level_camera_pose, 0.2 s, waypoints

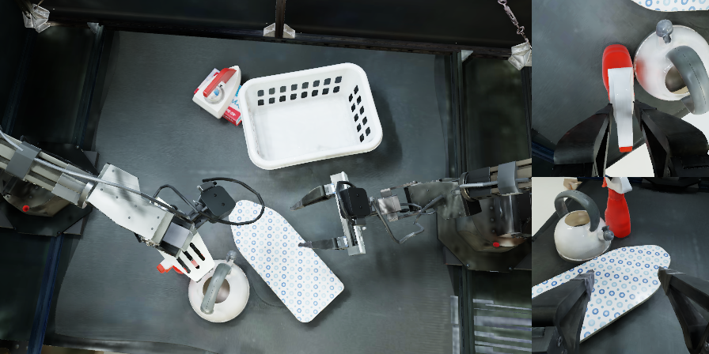R 77 835 148, -92 34 -17, -18 0 98, 61. L -141 820 101, 1 100 -1, 67 -1 -75, 20. Camera 956, 1 96 28, 100 -1 0
R519709287408534483482500598061 L465705275501600499567499425020

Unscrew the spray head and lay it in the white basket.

R519709287407534485484500599061 L467698282500600500567500426000
